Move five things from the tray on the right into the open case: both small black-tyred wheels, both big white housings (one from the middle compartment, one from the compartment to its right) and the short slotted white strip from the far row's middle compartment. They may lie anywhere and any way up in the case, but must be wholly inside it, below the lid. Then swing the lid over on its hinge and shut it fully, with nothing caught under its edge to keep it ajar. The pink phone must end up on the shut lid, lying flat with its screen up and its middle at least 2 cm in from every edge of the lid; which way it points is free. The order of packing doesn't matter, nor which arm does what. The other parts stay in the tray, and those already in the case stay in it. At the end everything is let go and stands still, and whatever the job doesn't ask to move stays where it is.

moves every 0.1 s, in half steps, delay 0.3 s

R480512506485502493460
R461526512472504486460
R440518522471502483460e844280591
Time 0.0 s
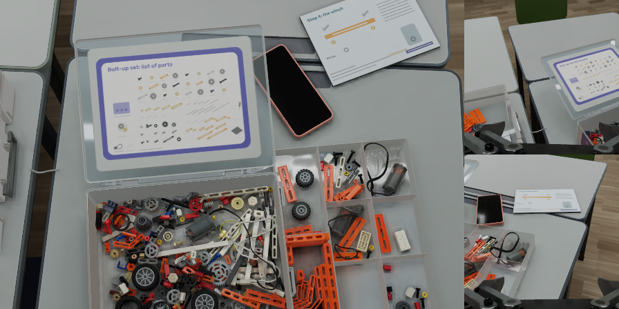C570 R599761310475558578595499532101e596729166 L409725299527557577594501466101e418688155

R436552501455502480460e857256684
R424572492443504477466e815278783
R419584485435504471478e754298864
R427590478430504464492e674360888
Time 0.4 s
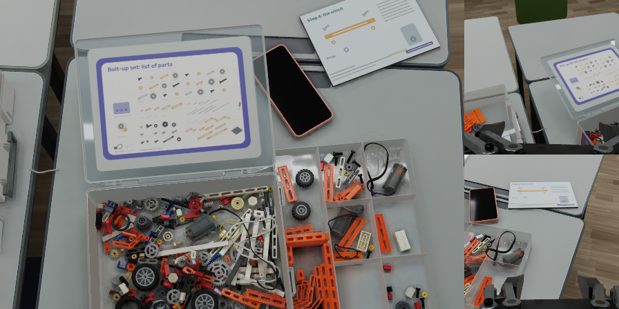C570 R595760316481564574596496529055e620718173 L409725299527557577594501466101e418688155

R453590473430506456500e589440863
R495588474430508446500e527466835
R519586480427508439500e491464825
R530580486430506436500e464478807
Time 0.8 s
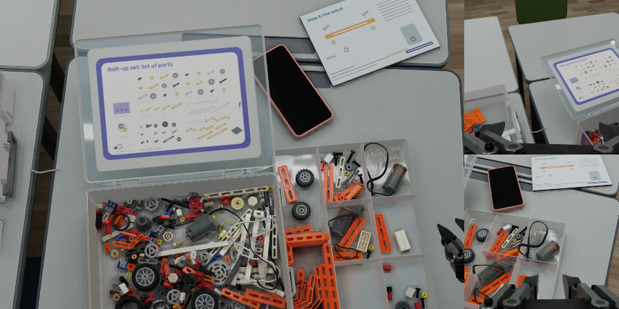C570 R575766320479578559595503530028e653702208 L409725299527557577594501466101e418688155

R538572494432504434500e446478785
R536558502440500436500e436474756
R541534509457496446500e448458704
R533516519471496457500e452454655
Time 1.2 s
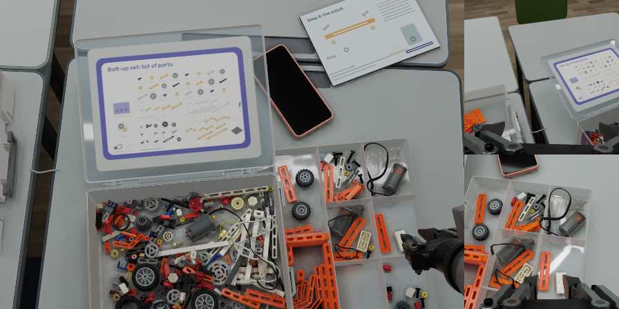C570 R566777318486591539597504525028e653706240 L409725299527557577594501466101e418688155

R519508527483498474500e462466600
R500510518490500490500
R496510507493502494500
R494510507495502495500e484480535
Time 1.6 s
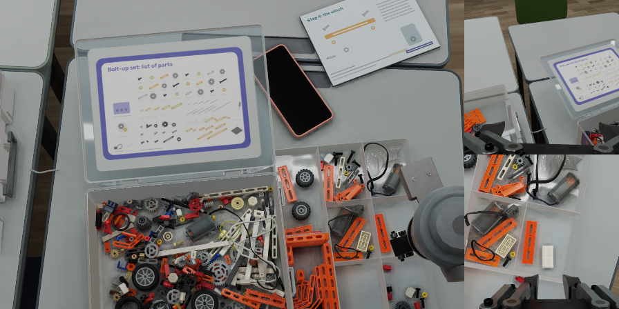C570 R569784317510598514595486527028e645703270 L409725299527557577594501466101e418688155

R496508507495502495500
R495508505493500496500
R495508505493500496500
R499506506e488468528
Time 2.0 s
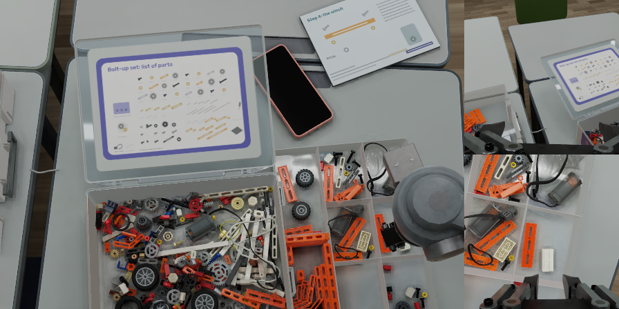C570 R568786319515599509595483527028e641700278 L409725299527557577594501466101e418688155

R501502504e496472518
R503500503
hold
hold
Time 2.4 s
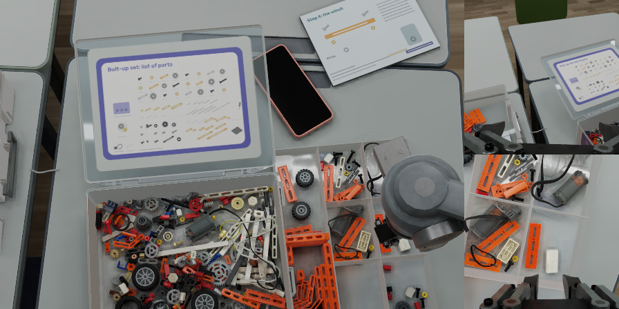C570 R567787319516599505594483528028e638697283 L409725299527557577594501466101e418688155

hold
R501518506
R504536511500502500500
R509552504
R510556500e494490511
R509548496e492480517
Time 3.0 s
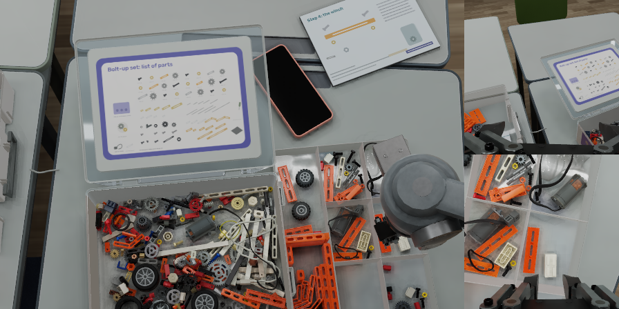C570 R567789321516598506595483528028e638696284 L409725299527557577594501466101e418688155

R514534503
R508522502
R504516499e493480515
R500508498500500500472e495478515
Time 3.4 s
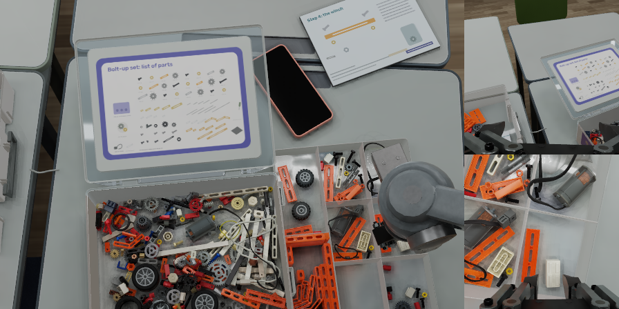C570 R569799321516599505595483527028e637696286 L409725299527557577594501466101e418688155

R505500503500500498472
R502500500500500500482
R500500500500500500485
R500500500500500500485
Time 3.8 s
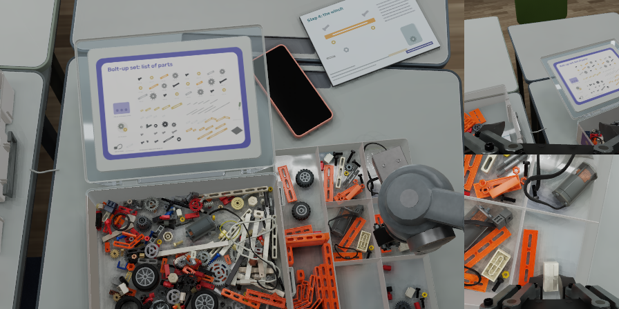C570 R569802321517598505595483527017e636693288 L409725299527557577594501466101e418688155

R502500500500500500485
R498482500
R494464499
R488440499
R486426499e499440516
R489450504e497450516
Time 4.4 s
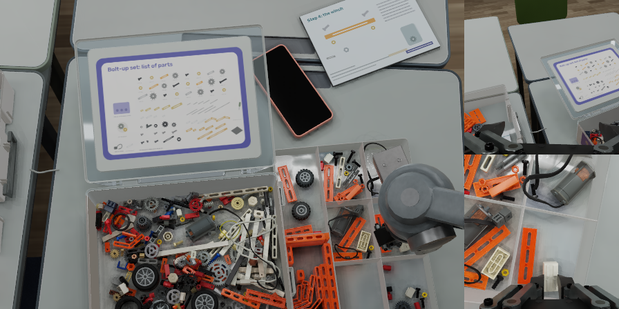C570 R569800321517598504595483527015e636692288 L409725299527557577594501466101e418688155

R496482507
hold
hold
hold
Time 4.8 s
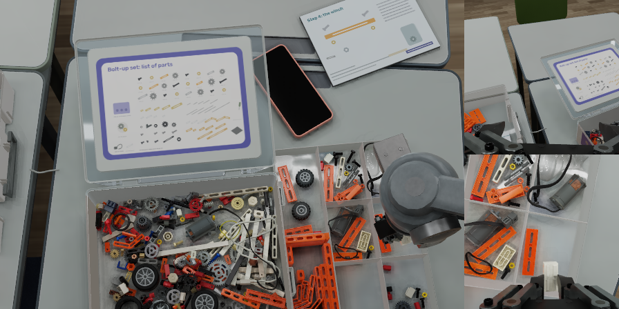C570 R568789321517598505595483527015e636685290 L409725299527557577594501466101e418688155

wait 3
R473492490502488502490
R445484482501474504490
R452486484501476504490e476474527
R454484488503478503490e473464529
R448480487503472503490
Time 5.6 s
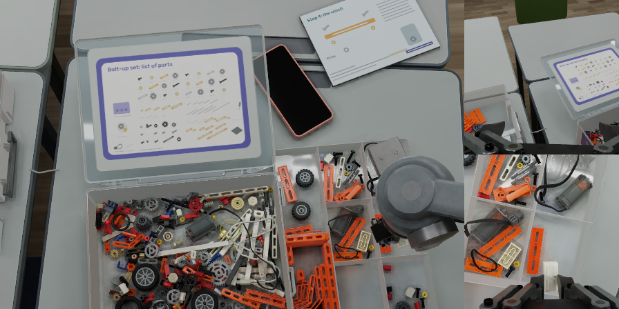C570 R564789319516599506593483532015e635684291 L409725299527557577594501466101e418688155

R448482485503474505490
R450482485503476505490e467470528
R438480483503472505490e457460536
R451482489503474503490
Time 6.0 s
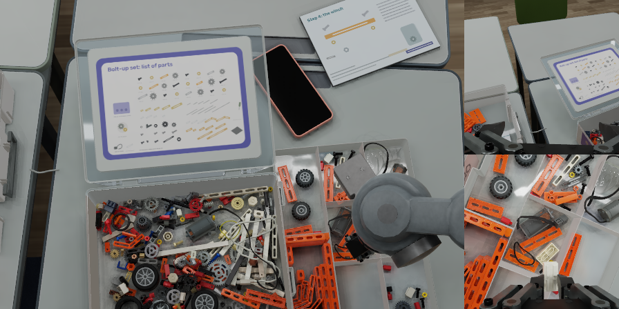C570 R554786316511599510586485548015e629680296 L409725299527557577594501466101e418688155

R452484485503474503490
R441482481503472503490e452468531
R445484482503476505490e453456529
R451488489503474503490
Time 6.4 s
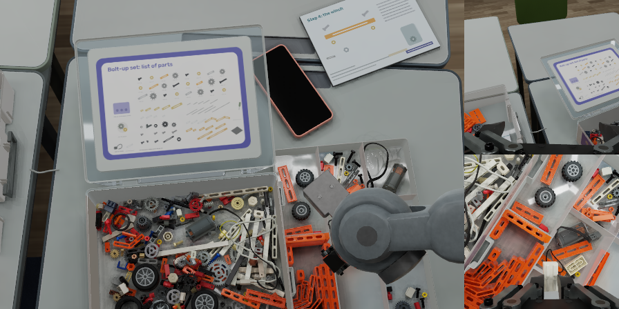C570 R543782313506599513577487562015e623674302 L409725299527557577594501466101e418688155

R442490483503470503490
R448492485503476505490
R447496482503476505490e448464522
R437498480503472505490e431456526
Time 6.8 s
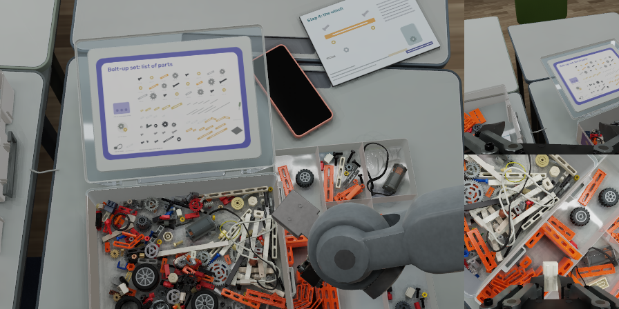C570 R531780309501599516564487576015e614669307 L409725299527557577594501466101e418688155

R451496489503476503490
R454500488503476503490
R440502483503468503490e439478515
R450502483501476504490e440462512
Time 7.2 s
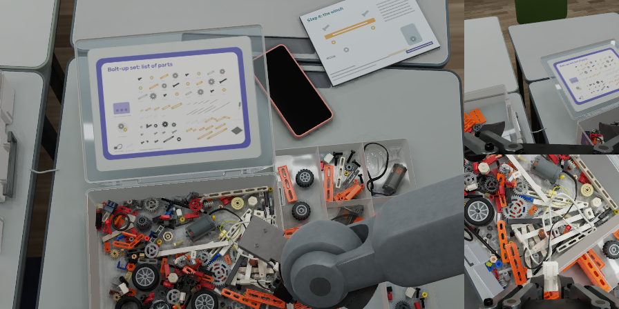C570 R519779305494598517550488586015e603664311 L409725299527557577594501466101e418688155

R464516496503476503490
R464530494505470503490
R476524489502480502490e460486506
R493528494500486502490e465474503
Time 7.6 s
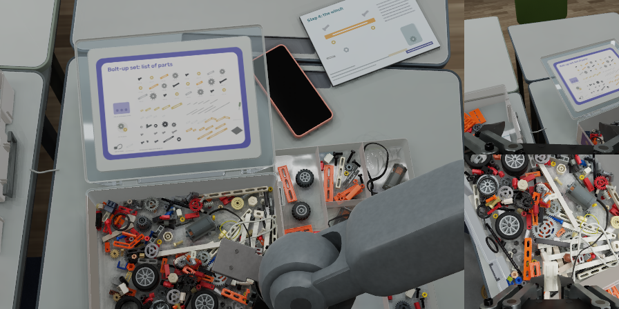C570 R509780302488598517533488594015e593661314 L409725299527557577594501466101e418688155

R500530508504484501490
R505534505502486500490
R500528500500490502490e475490501
R502522500500492500490e471480500
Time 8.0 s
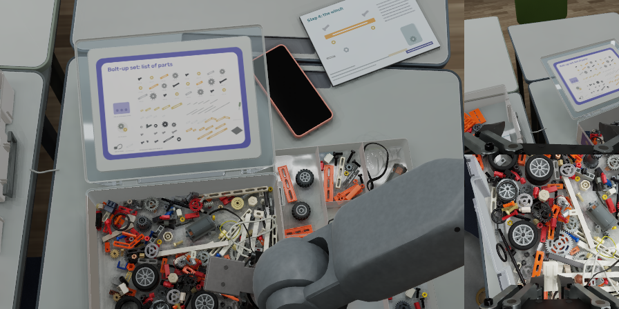C570 R504785301483597516518487597015e586659315 L409725299527557577594501466101e418688155

R503510507502494498490
R501510504
R499510504
R500512500e485498501
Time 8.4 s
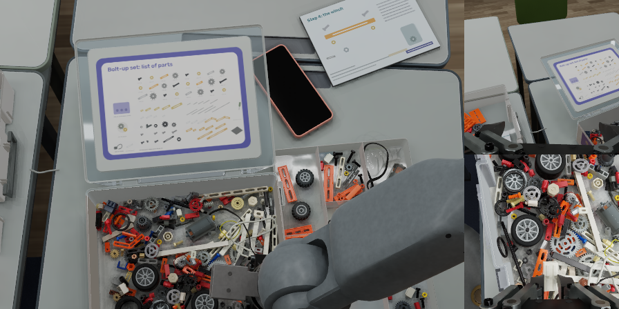C570 R505790300481597515511487599015e583658315 L409725299527557577594501466101e418688155

R500512500e485496501
R502512502
R501510504
R500506500502498500514
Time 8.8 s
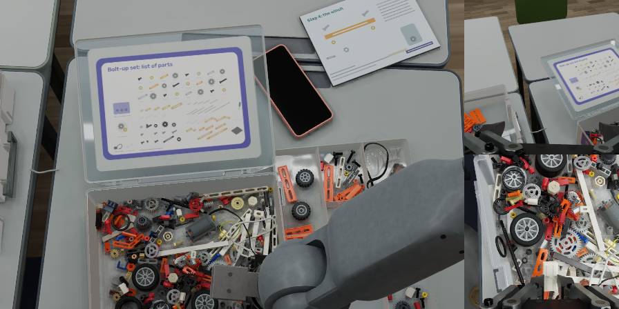C570 R505793301481597515511487599015e581659315 L409725299527557577594501466101e418688155

R500502500502498500509
R500500500500500500507
hold
hold
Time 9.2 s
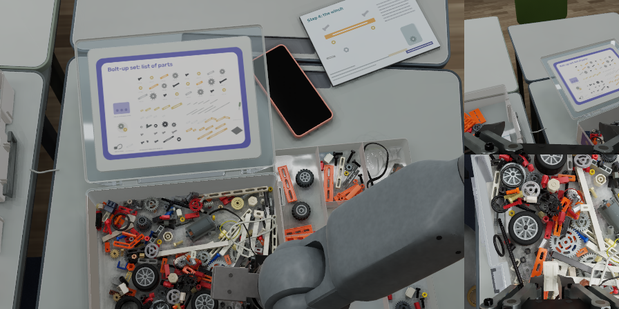C570 R505794301481597516510486599020e580659316 L409725299527557577594501466101e418688155

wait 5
R500474500500492498500
R500448498499486494500
R499436504502476490500
R503440505503470486500
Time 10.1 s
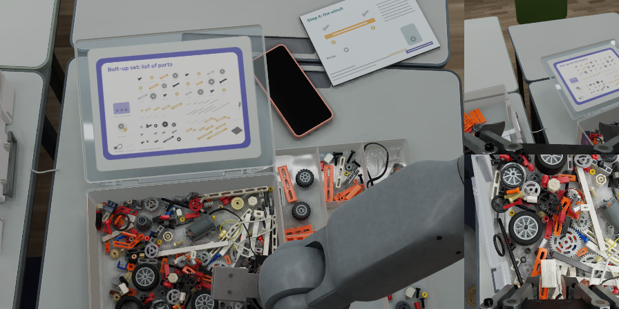C570 R505793301481597515509487599023e580658315 L409725299527557577594501466101e418688155

R516456510501466484500e461414473
R526468514501466484500e460416469
R542480525504468482500
R546488524504468482500
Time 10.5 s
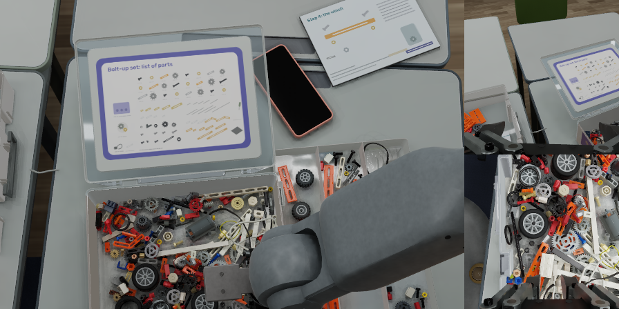C570 R506783300487598511490487599023e578646312 L409725299527557577594501466101e418688155

R552496524502468482500
R555498522501468484500
R558500525501468484500
R559500521501468484500
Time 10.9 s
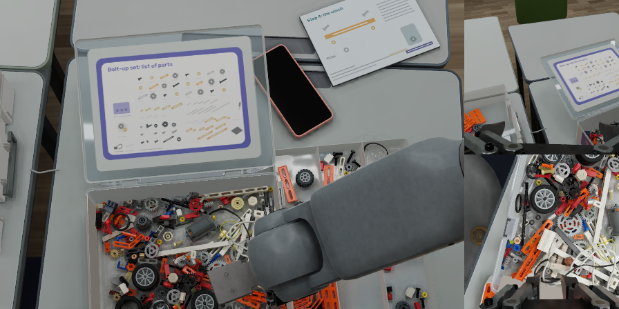C570 R513779303496599510465489593023e572634307 L409725299527557577594501466101e418688155

R557502521502468482500
R557504521500466482500e504498499
R555510520499466484500e515512507
R553516518499470485500
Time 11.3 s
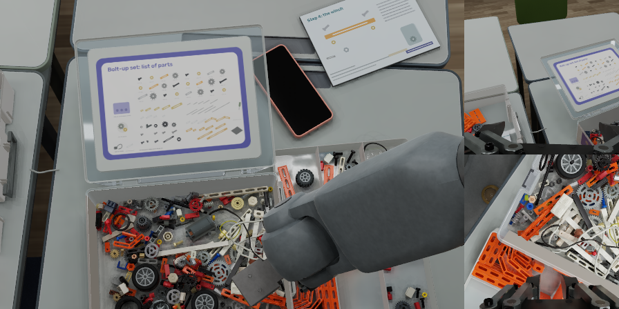C570 R524779307505599511443494582023e569628304 L409725299527557577594501466101e418688155

R552520513499468484500
R553522518502468482500e503522513
R548524515501472484500e516532520
R537524508499478487500
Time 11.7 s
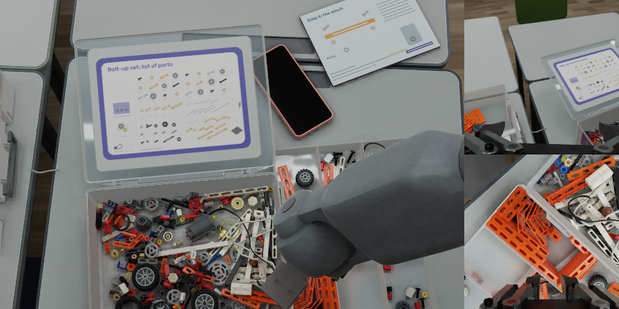C570 R535781311513598513424502565023e568629304 L409725299527557577594501466101e418688155

R531518507498480489500
R520510504499488494500e526522514
R518510504499492496500e541530517
R512512501498492498500
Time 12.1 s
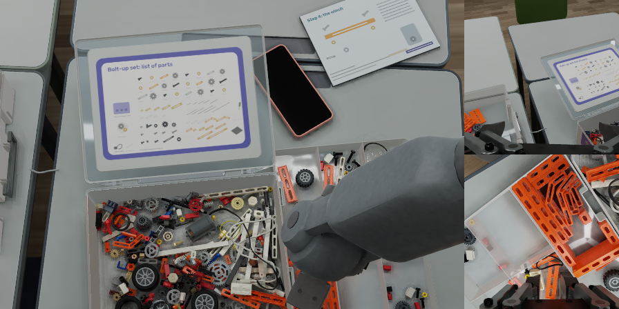C570 R543786315520596517413510549023e569633307 L409725299527557577594501466101e418688155

R512510501499490496500
R514508501499490494500e527524510
R514506503499492496500e540532513
R506508499498496498500
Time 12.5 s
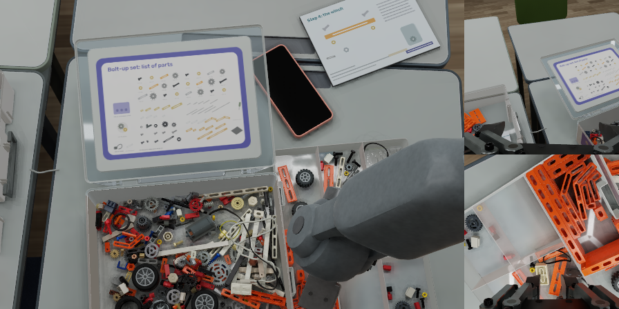C570 R547787316522596519410513542023e573636309 L409725299527557577594501466101e418688155

R506506501500494498500
R508506502500492498500e527522508
R510506500e539528508
R503504495
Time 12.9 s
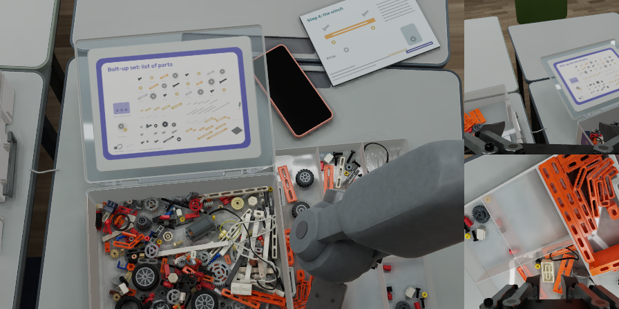C570 R549789317524595520409515537023e577640310 L409725299527557577594501466101e418688155

R499500496
hold
hold
hold
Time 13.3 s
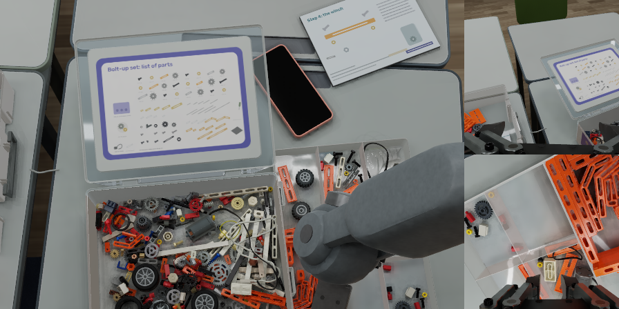C570 R550789317524595521408516535023e581644311 L409725299527557577594501466101e418688155

hold
R503516505
R508532510500502498500
R512544511e521554515
R512546511e532562515
R509540504
R507532504
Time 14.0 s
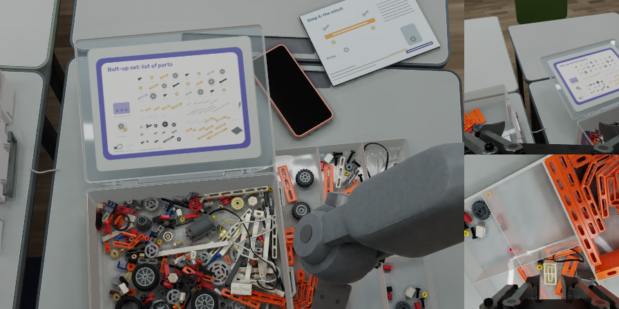C570 R551793318525594521408517535023e581647312 L409725299527557577594501466101e418688155

R505522505e522530503
R505516503e528530502
R500508500498500502476
R500502500500500502476
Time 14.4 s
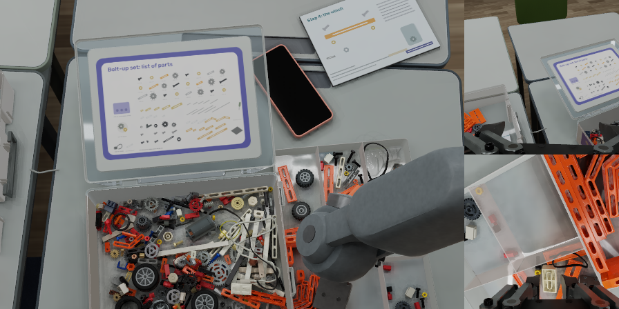C570 R553800319525594521408517535023e585655314 L409725299527557577594501466101e418688155

R500500500500500500485
R498500500500500500485
R498500500500500500485
R495484497
